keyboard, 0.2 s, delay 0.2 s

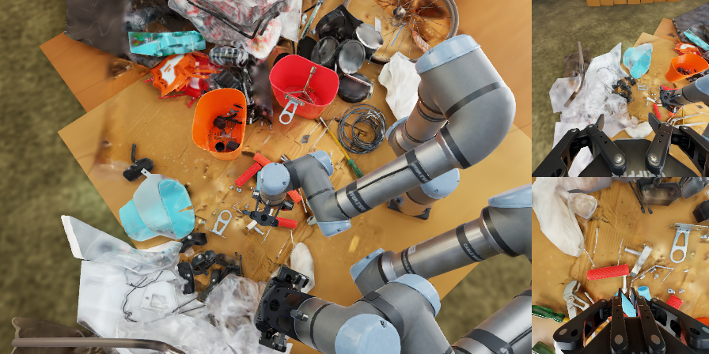R 18 1135 267, 0 100 1, -94 0 33, 22. L -1 779 -22, -46 87 16, 36 2 93, 88. Camera 1213, 0 95 31, 100 0 0

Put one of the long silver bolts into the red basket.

R> f2
